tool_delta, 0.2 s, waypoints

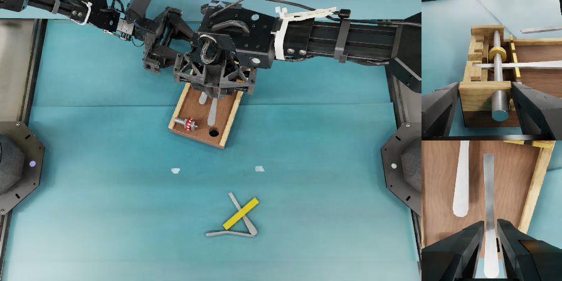R 9 602 281, 3 100 -2, 98 -3 -19, 7. L -37 633 401, 94 13 -32, -32 0 -95, 45. Camera 685, 0 96 28, 100 0 0

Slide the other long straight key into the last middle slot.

R510500498503500512493 L501499498501500501455
